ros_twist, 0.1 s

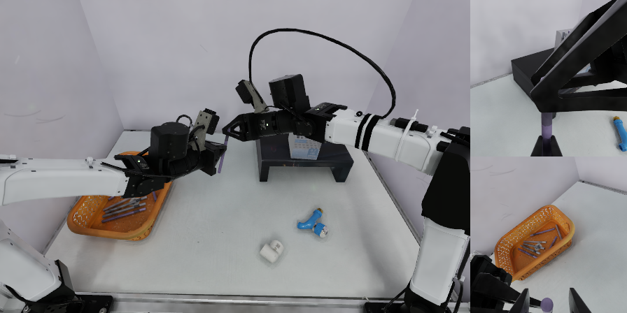R 359 32 300, 31 86 -40, 76 -48 -43, 32. L 332 51 258, 74 -62 -26, -63 -78 7, 7. Camera -169 10 668, 75 1 -66, 2 -100 1

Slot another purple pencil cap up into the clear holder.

right_twist: {linear: {x: 0.000, y: 0.000, z: 0.000}, angular: {x: 0.00, y: 0.00, z: 0.00}}
right_gripper: {position: 0.032}
left_twist: {linear: {x: 0.000, y: 0.000, z: 0.000}, angular: {x: 0.00, y: 0.00, z: 0.00}}
left_gripper: {position: 0.000}
